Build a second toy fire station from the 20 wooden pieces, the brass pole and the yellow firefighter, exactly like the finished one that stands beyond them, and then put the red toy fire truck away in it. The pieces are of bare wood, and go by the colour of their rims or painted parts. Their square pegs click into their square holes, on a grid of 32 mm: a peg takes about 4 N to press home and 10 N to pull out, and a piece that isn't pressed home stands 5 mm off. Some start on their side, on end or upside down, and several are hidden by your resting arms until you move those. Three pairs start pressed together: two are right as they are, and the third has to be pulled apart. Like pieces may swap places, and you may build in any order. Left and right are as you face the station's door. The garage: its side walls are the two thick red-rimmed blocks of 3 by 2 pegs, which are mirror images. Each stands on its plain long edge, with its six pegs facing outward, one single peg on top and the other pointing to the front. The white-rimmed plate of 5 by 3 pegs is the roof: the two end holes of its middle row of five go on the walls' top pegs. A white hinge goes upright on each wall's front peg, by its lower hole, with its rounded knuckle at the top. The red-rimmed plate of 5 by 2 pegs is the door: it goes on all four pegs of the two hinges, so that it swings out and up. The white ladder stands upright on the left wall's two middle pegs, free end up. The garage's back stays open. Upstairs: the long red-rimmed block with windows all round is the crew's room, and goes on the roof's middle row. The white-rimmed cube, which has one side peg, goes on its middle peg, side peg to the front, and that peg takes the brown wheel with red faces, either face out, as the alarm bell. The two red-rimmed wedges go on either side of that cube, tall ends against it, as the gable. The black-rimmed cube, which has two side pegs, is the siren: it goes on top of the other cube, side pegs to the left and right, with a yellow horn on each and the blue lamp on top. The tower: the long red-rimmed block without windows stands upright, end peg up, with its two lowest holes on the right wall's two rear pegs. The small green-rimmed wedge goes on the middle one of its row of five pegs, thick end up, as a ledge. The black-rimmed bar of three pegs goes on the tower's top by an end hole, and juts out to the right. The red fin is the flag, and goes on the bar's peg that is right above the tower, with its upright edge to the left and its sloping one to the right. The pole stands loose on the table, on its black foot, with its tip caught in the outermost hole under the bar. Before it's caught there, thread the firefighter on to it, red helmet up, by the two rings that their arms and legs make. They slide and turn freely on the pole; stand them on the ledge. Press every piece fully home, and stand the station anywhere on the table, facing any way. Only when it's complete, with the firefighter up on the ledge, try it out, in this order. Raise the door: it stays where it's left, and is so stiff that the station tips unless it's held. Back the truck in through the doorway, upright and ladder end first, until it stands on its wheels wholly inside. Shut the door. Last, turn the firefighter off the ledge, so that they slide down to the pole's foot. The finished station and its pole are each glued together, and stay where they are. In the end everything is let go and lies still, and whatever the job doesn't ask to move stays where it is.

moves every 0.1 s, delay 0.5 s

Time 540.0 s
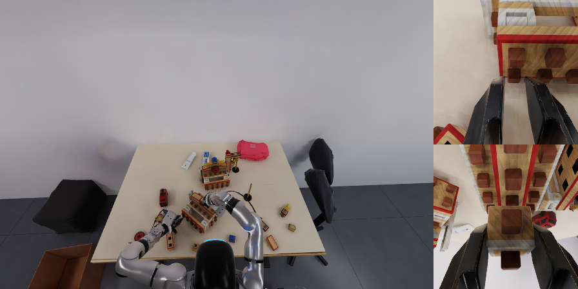C546 R488715353462585536435503424031e535664309 L455739342554549569579500438018e424684281

R497499499
R497499499
R497499499
R497499499
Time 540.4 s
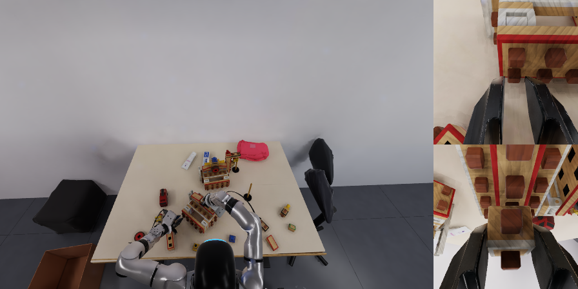C546 R488717353461585534437502422031e534665309 L455739342554549569579500438018e424684281

R497499499
R497499499
R498499499
R498500499
R498500499
R498500499
R498500499
R496499500
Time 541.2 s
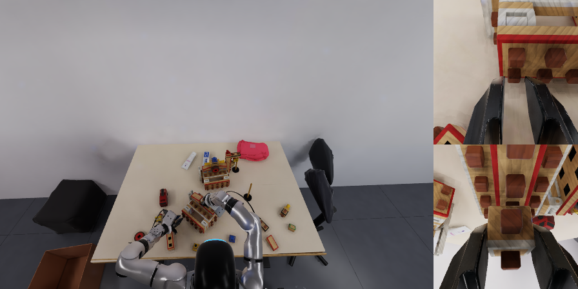C546 R488717353461585534437502422031e534666309 L455739342554549569579500438018e424684281

R494498500
R494499501
R496500500
R497500500
R499501500
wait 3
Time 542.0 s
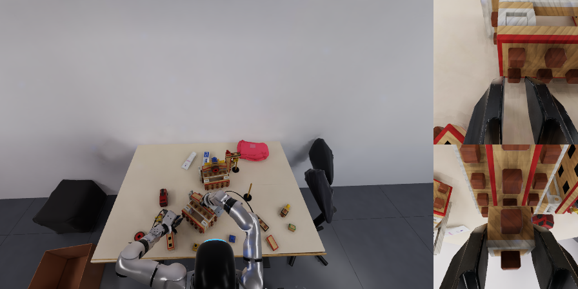C546 R486717354460585534437502422031e533666310 L455739342554549569579500438018e424684281

hold
hold
hold
hold
R499500499499499500490
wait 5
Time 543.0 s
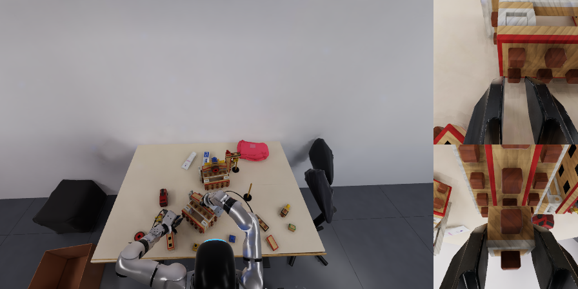C546 R486717354460585534437502422031e533666310 L455739342554549569579500438018e424684281

hold
hold
hold
R499501501
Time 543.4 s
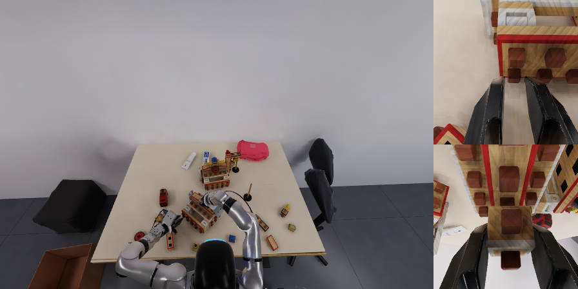C546 R485717353460585533438501422031e532666310 L455739342554549569579500438018e424684281

R500502501
R500503501
R501505500
R501505499
R501505499
R500504499
R500503499
R501502499
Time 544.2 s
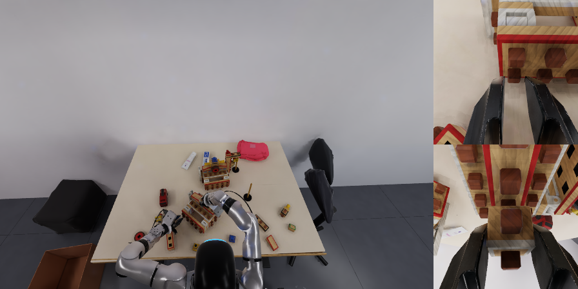C546 R485718354460586533438501421031e532667310 L455739342554549569579500438018e424684281

R500502499
R500502499
hold
R501502499
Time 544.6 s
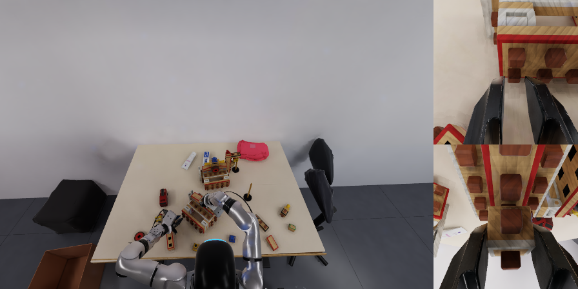C546 R486719354460585533438502421031e532667310 L455739342554549569579500438018e424684281

hold
R501502499
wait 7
R501505498498500499490
R502509497497500499490
R503512497497500498490
R503514496497500497490
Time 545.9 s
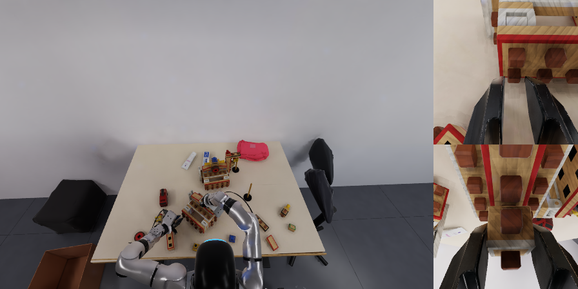C546 R486719354460585533438502421031e533667310 L455739342554549569579500438018e424684281

R503513496497500497490
R503511496497499497490
R503510495497499497490
R502506498499500498490
R500502499500500499490
R499500499500500500490
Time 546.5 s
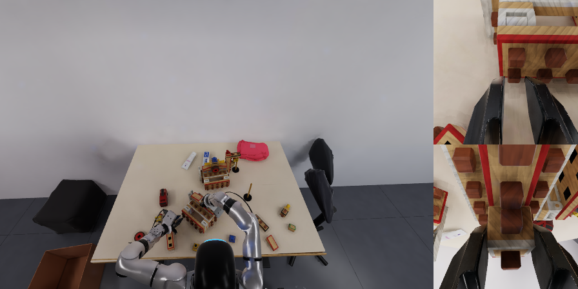C546 R486721354459585533438500422031e533668310 L455739342554549569579500438018e424684281

R499498500501500500490
R499498500
hold
hold
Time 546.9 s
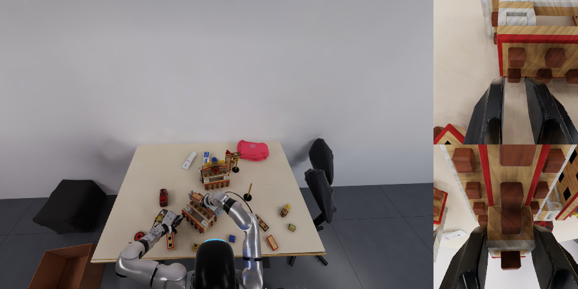C546 R486721354459585532438500422031e532668310 L455739342554549569579500438018e424684281

hold
hold
hold
L502484501499499500529
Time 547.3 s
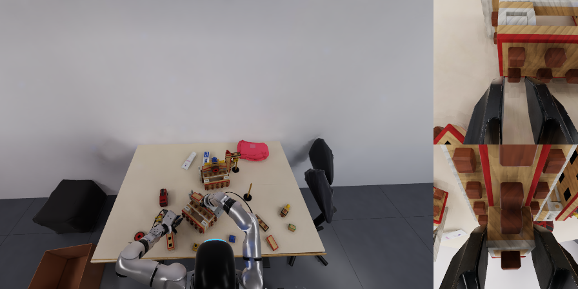C546 R486721354460585533438501422031e532668310 L455739342554549569579500438018e424684281

L504468502499499499529
L517456510499500499530
L532455516498501498515
L528474514497501499508
L516494508
L510505505
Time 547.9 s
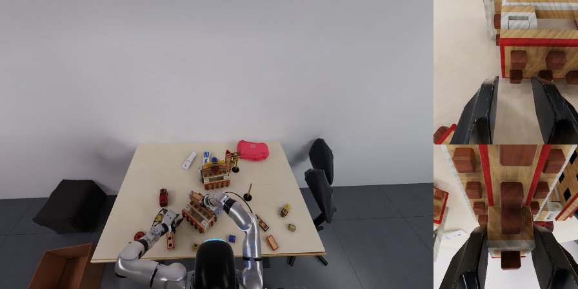C546 R486721354460586533438501422031e532668310 L455736342553549569579501439036e424683280

L507502506
L506502506501500500500
L506502506
L506502506
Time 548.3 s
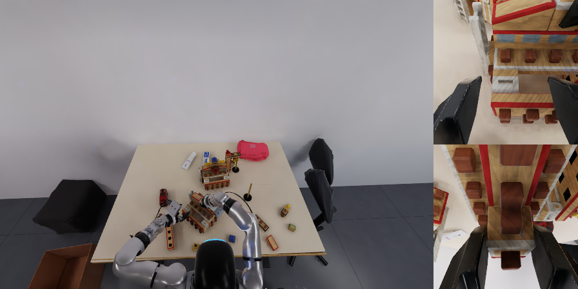C546 R486721353460586533438501422031e532668310 L463723347554549568578500438059e425678280

L504500505
L502498503
L501498502
L501498502
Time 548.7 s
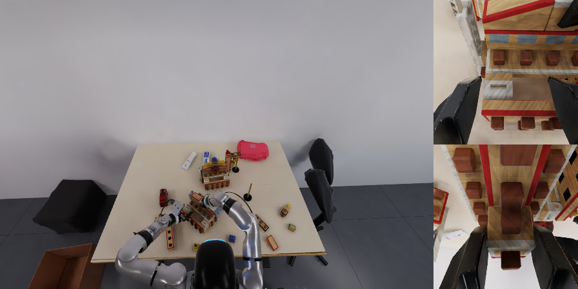C546 R486721353460586533438501422031e532668310 L466725348554551567578499437059e425679282

L501498502
L501497502
L502498502
L502498501
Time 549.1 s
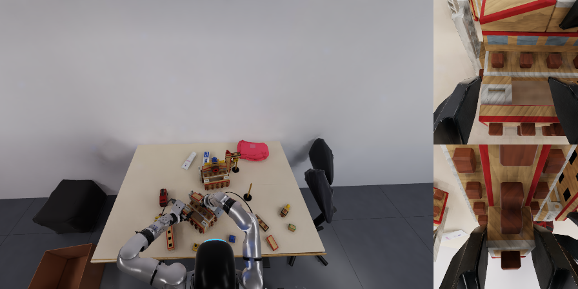C546 R486721353460586533438501422031e532668310 L467726349554550567578499438059e425680284

L502498501
L501497502
L501497502
L501497502
L501497502
L505501507
L509504511
L508503511
L505501511
L505501510
L507502510
L504500508
L504499507
L504500507
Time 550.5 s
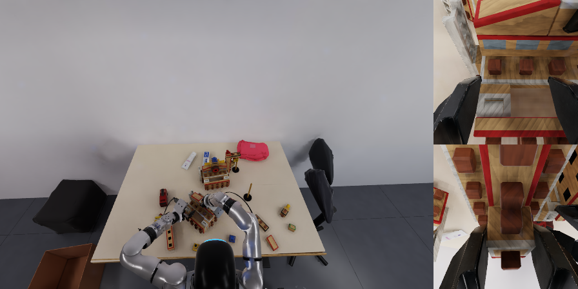C546 R486721353460586533438501422031e532668310 L469728351555551567578499437059e427681287

L506500507
L504499507
L504499507
L503498505
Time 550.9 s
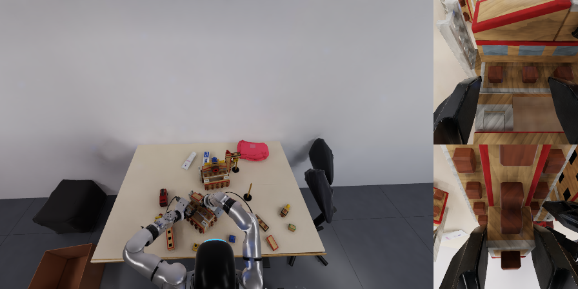C546 R486721353460586533438501422031e532668310 L471729353554551567578499437059e428683290

L502497504
L501497502
L501497502
L501497502
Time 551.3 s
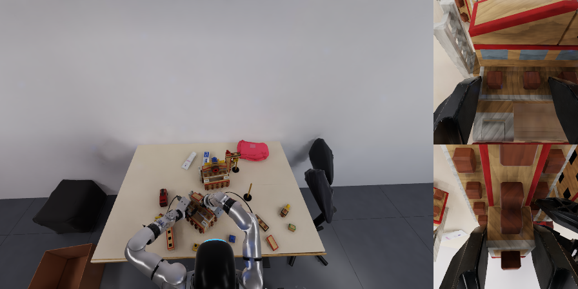C546 R486721353460586533438501422031e532668310 L472730355554551567578499437059e428684291

L502496502
L502496502
L502496502
L502496502
L502496502
L501497502
L501498501
L501499501
L501499501
hold
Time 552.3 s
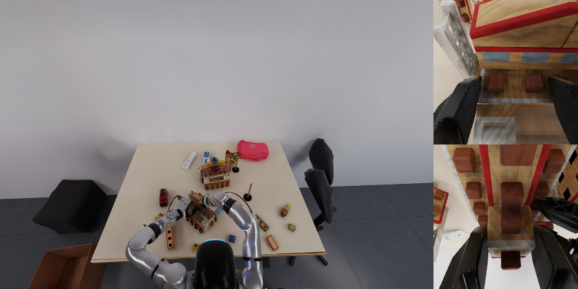C546 R486721353460586533438501422031e532668310 L472730356554551567578500438059e429684292

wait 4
L501499500501500501460
L501499500501500501460
L500499500500500500460
L499499500500500500460
L500499500500500501460
hold
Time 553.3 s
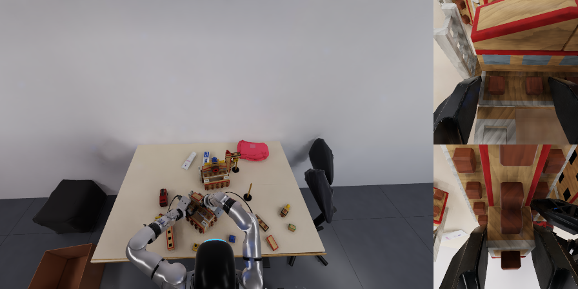C546 R486721353460586533438501422031e532668310 L472730356554550568578499438052e429684292

hold
hold
hold
L498506498499500501490
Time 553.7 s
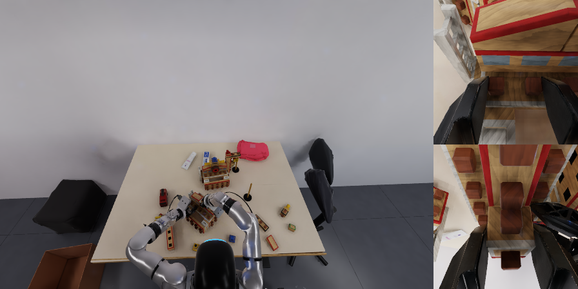C546 R486721353460586533438501422031e532668310 L472730356554550568578500438046e429684292

L496513495496500502490
R498493503502500502490 L495519492494500503490
R495486507504500504490 L494526488491500504490
R493479510506500506490 L494525489492500504490
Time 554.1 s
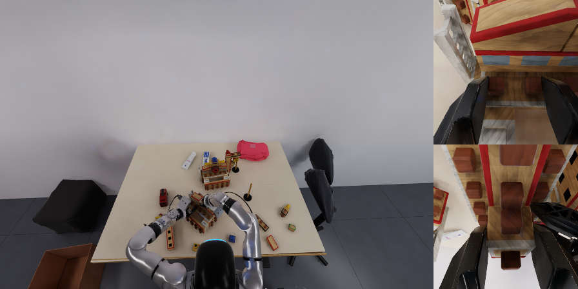C546 R486721353460586533438501422031e532668310 L472730356554551567578500438046e429684292

R491473512507500507490 L494523489492500504490
R489469514509500508490 L494523488492500504490
R488466516510501509490 L495523488492500504490
R491481511507501507490 L498523486491501503490
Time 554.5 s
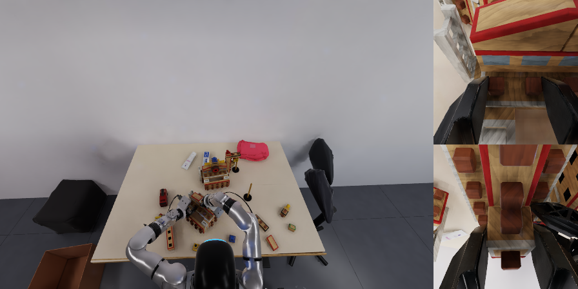C546 R486721353460586533438501422031e532668310 L472730356554550568578500438046e429684292

R492484510506500506490 L499523486491502503490
R496489505503500503490 L502517487493503502490
R498493501501500501490 L503512489494503501490
R500496499500500499490 L504510490495503500490
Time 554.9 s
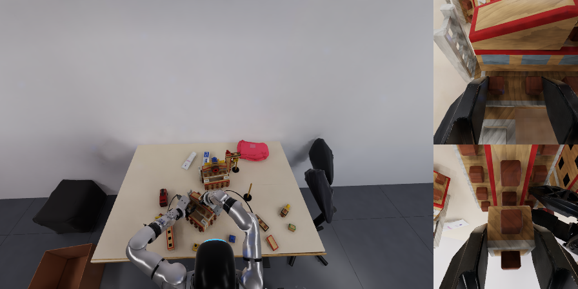C546 R484715355457583536438502422031e532666310 L471730357552550570580501440046e429684292

R502501496498500498490 L505507491496503500490
R506509494495500497490 L505507492496503499490
R506509494495500497490 L505505493497503499490
R506509494495500497490 L505502495498503499490
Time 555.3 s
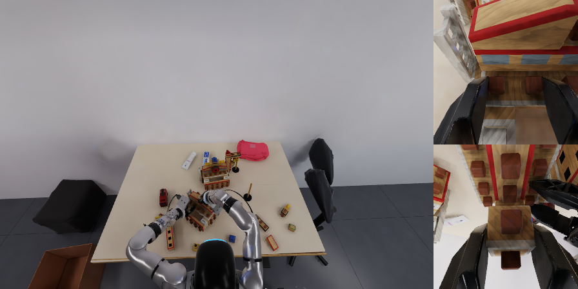C546 R484714356456582537438502422031e532666309 L470730358550550570581502441046e429684292

R507510493495500496490 L506500496499503498490
R507510493495500496490 L506498497500503498490
R506509495496500496490 L506498497500503498490
R504508496497500497490 L506498497500503498490
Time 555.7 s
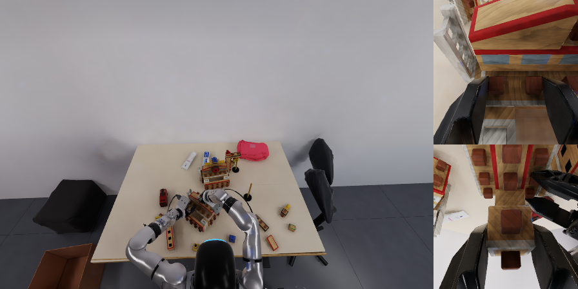C546 R483712356456582537438502422031e532665309 L470730357550551570580502441046e429684292

R503506498 L505498498500503498490
R504505499 L505499498500503498490
R504505499 L504499498
R503505498 L504498498
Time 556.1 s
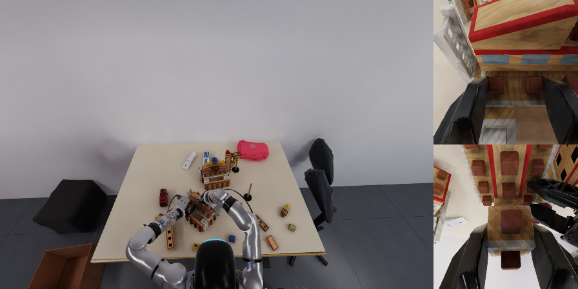C546 R485713355458584535438502421031e532664309 L470730357551551570580502440046e429684292

R504505498 L504499498
R504505499 L504499498
R503505499 L504498499
R504505499 L504499498
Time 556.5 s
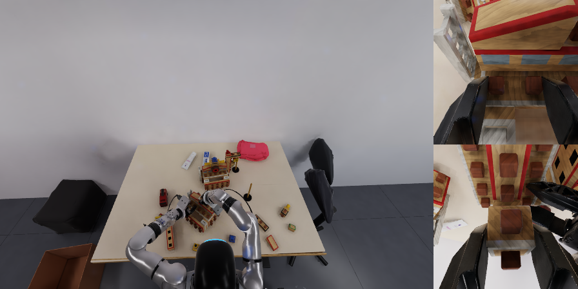C546 R485713354459585534439501421031e531664309 L471730357552551569580501439046e429684292

R504505499 L504499499
R504506498 L504498499
R504505499 L504499498
R503505499 L504499498
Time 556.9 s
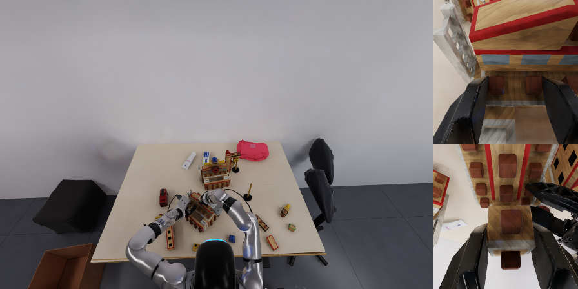C546 R485713354459585533439501421031e531664309 L471730357552551569579501439046e429684292

R503505499 L504498499
R504505499 L504499499
R504505499 L504499498
R503505499 L504499498
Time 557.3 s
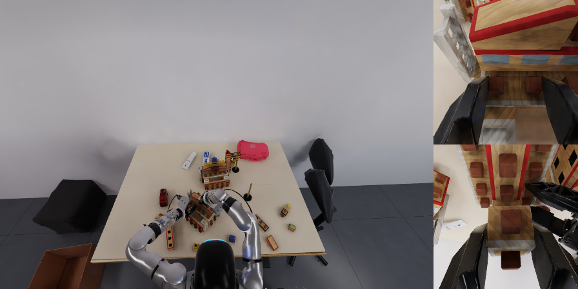C546 R485713354459585533439501421031e531664309 L471730357552551569579501439046e429684292

R503505499 L504498499
R504505499 L504499499
R503505499 L504499499
R503505498 L504498499
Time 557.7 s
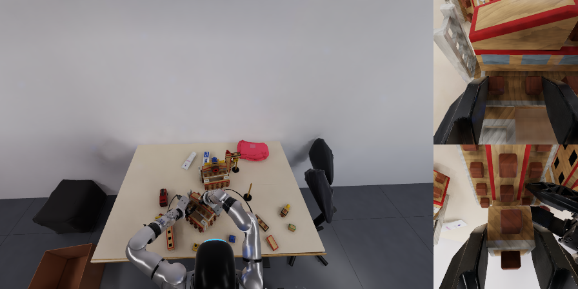C546 R485713354459585533439501421031e531664309 L471730357552551569579501439046e429684292

R504505499 L504499498
R504506499 L504499498
R503505499 L504498499
R517501503499504499490 L504498499501502499514
R530497508500507498490 L504499498500502499514
R538506506501508497490 L502497497500501499512
R539518503500508497490 L498499495
R539525502500508498490 L496498494
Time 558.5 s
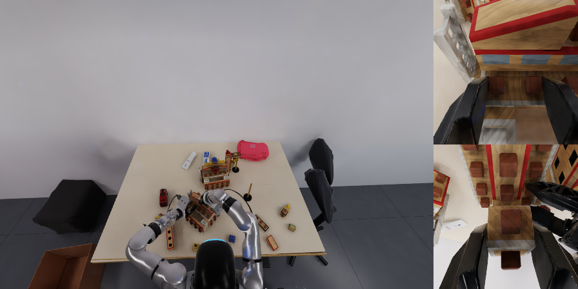C546 R485713354459585534439502421031e532664309 L471730357552551569579501439046e429684292

R525522499499505498490 L497499495
R525522496499506498490 L496498494
R529525493499507498490 L495497493
R537529492498509499490 L493496491
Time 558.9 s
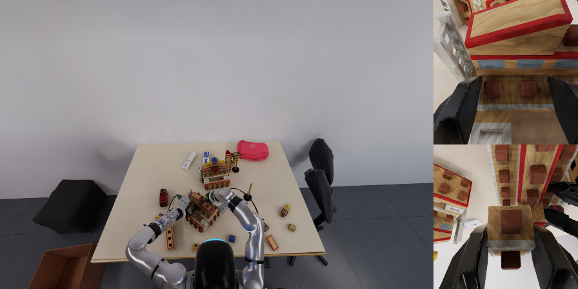C546 R494712357462584539433504426031e537663308 L472729356553550568579500438058e429684292

R524522492498506499490 L496498493
R522522488498506499490 L497497492
R526524485498507500490 L495496491
R531528481497509501490 L493495489
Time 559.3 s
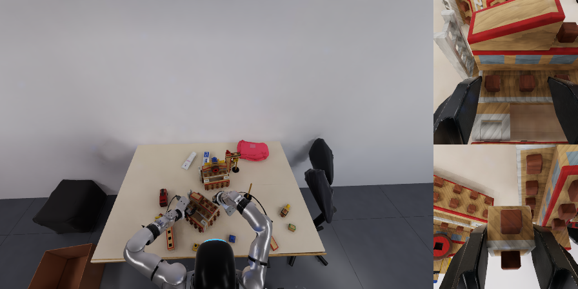C546 R505718358467584543427506432031e546665307 L470728355553550569579501439058e428683290

R520522484498506500490 L495497491
R518521481498506500490 L499500494
R522522477497508500490 L500502497
R528525472496511501490 L500502498
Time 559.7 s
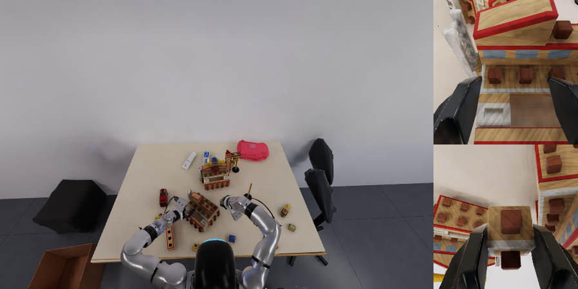C546 R515724356471584547420506440031e554667305 L469726353553550569579501439058e427681287

R517519477497507501490 L499502498
R515519475497507501490 L499502498
R517521472497508501490 L499502498
R519523469496510501490 L499502498
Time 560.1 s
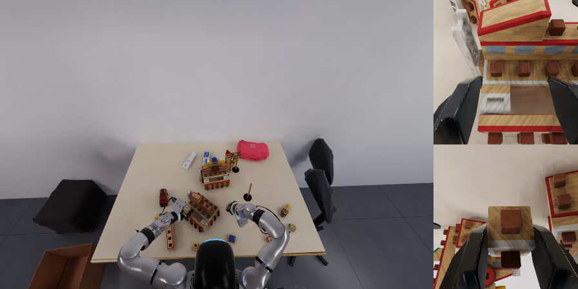C546 R523729352475583549415505447031e561669302 L467724350553550569579501439058e426680284

R512519475496507501490 L499502499
R507519480497504501490 L499502499
R505521484497503500490 L499503499
R504521486497502500490 L499503498
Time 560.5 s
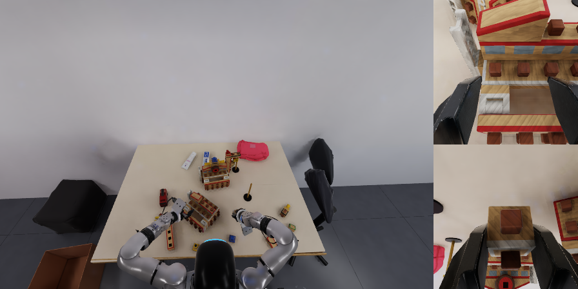C546 R532735344480584551408503460031e568672296 L467724350553550569579500439058e426680284

R502518488 L499503498
R502515489498501500490 L500503498
R500512490 L499503498
R499512491 L499503498
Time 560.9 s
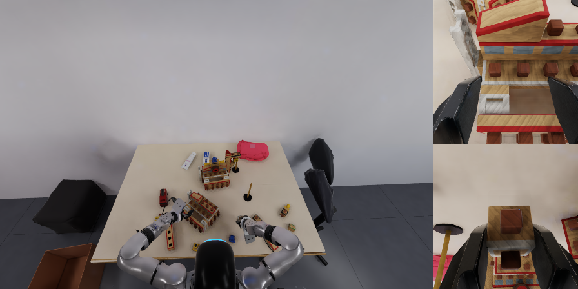C546 R537739339484584551405501469031e572674292 L467724350553550569579500438058e426680284

R498513491497498500490 L499503499
R499512491497498500490 L499503499
R499511492497499500490 L499503499
R499512492497499500490 L500503498
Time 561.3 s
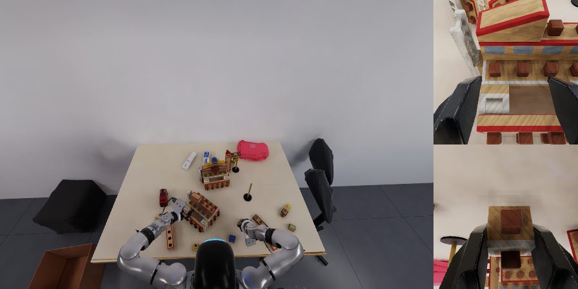C546 R539744337485584552404500472031e573676292 L467724350553550569579500438058e426680284

R499512492497499500490 L500503498
R499511492497499500490 L500503498
R498509492497499500490 L499503498
R498508492497498500490 L499503498
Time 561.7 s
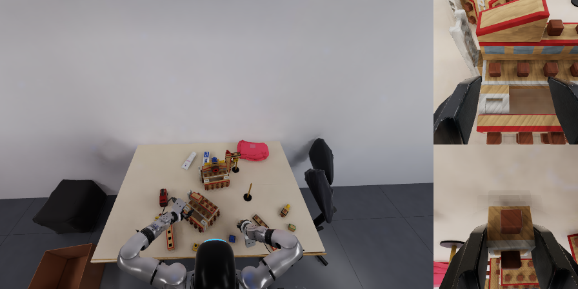C546 R539746336486584552404501473031e573677292 L467724350553550569579500438058e426680284

R499507492497499499490 L499502499
R499507491496499499490 L499502499
R499507491496499500490 L499502499
R499507491496499500490 L499502499
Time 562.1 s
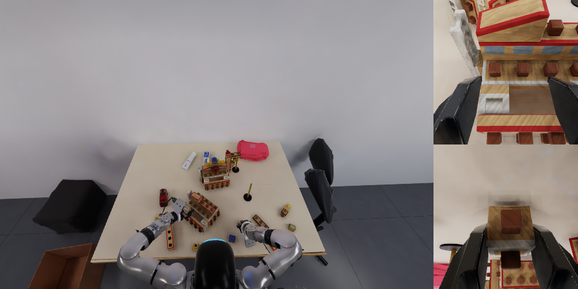C546 R539747336485584552404500473031e572678293 L467724350553550569579500438058e426680284

R499507491497499500490 L499502499
R499507491497499500490 L499502498
R499507491497499500490 L499502499
R499507491496499500490 L499502499
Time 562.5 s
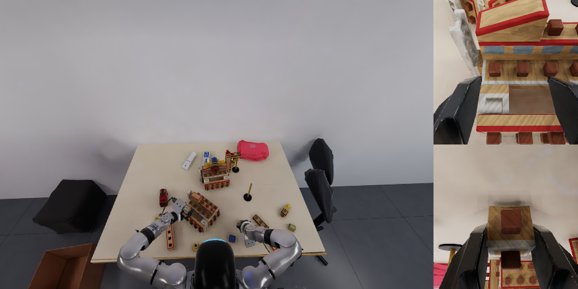C546 R538748336486584552404501472031e572679293 L467724350553550568579500438058e426680284

R499507491496499500490 L499502499
R500507491496499500490 L499502499
R499507491497499500490 L500503499
R499507491497499500490 L500502499
R499507491497499500521 L488499491504501497500
R499507491496499500521 L477496483507501494500
R500505489496499500518 L469492477510501493500
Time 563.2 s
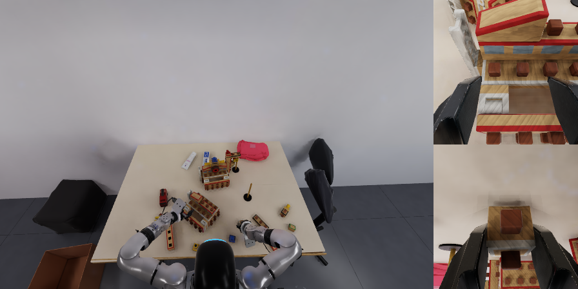C546 R539748336486584552404501472031e572678293 L467724350553550568579500438058e426680284

R501502488496499500500 L472491476510502492500
R500501487497499500500 L472491476509502492500
R500498484496499500500 L472492478509502492500
R501495482496499500500 L471492480509500493500
